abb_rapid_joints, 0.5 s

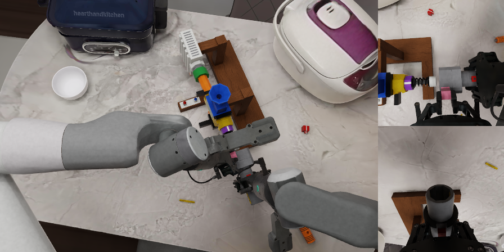R joints 108 52 -101 -131 -12 -36 72, 309 -98 188, 24 12 -96, -48 88 -1, 34. L joints -111 32 97 -117 -135 51 32, 346 -44 244, 25 -44 -86, -88 -48 -1, 15. Camera 178 29 949, 30 5 -95, 16 -99 0
T_ROB_R: MoveAbsJ [108.5,52.2,-101.4,-130.9,-11.9,-36.4,71.7], vmax, fine, tool0;
T_ROB_R: g_MoveTo 34.0;
T_ROB_L: MoveAbsJ [-111.5,32.0,97.2,-117.4,-134.8,50.7,32.0], vmax, fine, tool0;
T_ROB_L: g_MoveTo 15.1;

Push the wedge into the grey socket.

T_ROB_R: MoveAbsJ [108.5,52.4,-101.2,-131.0,-11.9,-36.7,71.4], vmax, fine, tool0;
T_ROB_R: g_MoveTo 0.0;
T_ROB_L: MoveAbsJ [-112.1,31.7,100.4,-117.7,-132.4,48.4,29.7], vmax, fine, tool0;
T_ROB_L: g_MoveTo 0.0;
